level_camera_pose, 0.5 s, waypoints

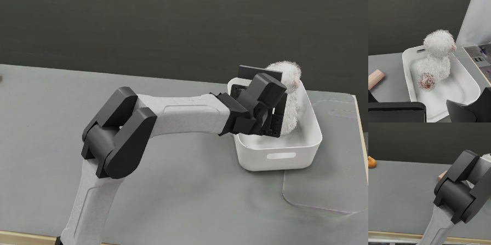R 171 817 884, 25 50 83, 96 -2 -28, 72. Camera 966, 0 68 74, 100 0 0
R543704471525550583596498472072

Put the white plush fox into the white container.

R540698468523549584597498475074
